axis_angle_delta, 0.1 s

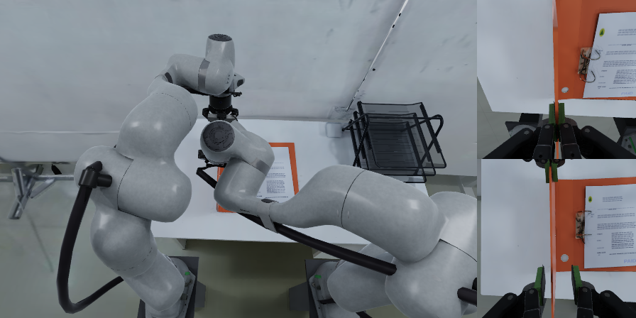R 346 114 321, 35 5 -93, 3 -100 -5, 36. L 500 127 275, -23 5 -97, 4 -100 -6, 4. Camera -94 47 1144, 47 1 -88, 2 -100 0

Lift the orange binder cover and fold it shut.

right position: 0.1 0.8 -4.0; rotation: 0.46 -0.21 -0.86 1.1; gripper: 3.6
left position: -0.1 0.0 -0.1; rotation: -0.68 -0.31 -0.66 0.6; gripper: 0.0
